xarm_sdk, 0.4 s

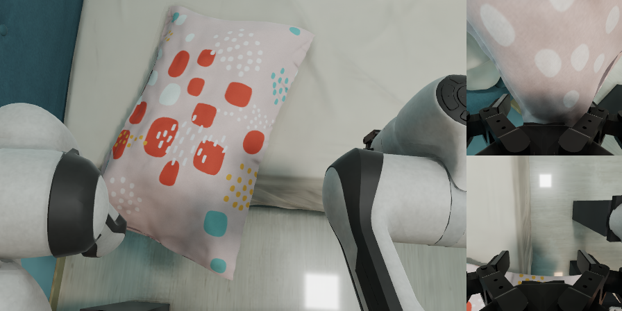R 324 -253 302, -4 2 -100, -100 1 4, 85. L 289 340 -46, 24 -5 -97, -76 -63 -15, 85. Camera 147 -32 1000, 30 2 -95, 6 -100 0
right.set_servo_cartesian([324.2, -252.6, 301.7, 177.8, 1.2, -90.4])
right.set_gripper_position(850)
left.set_servo_cartesian([289.1, 340.4, -45.8, -171.3, -11.0, -51.9])
left.set_gripper_position(849)

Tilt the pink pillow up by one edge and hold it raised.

left.set_servo_cartesian([289.2, 340.4, -45.9, -171.3, -11.0, -51.9])
left.set_gripper_position(570)
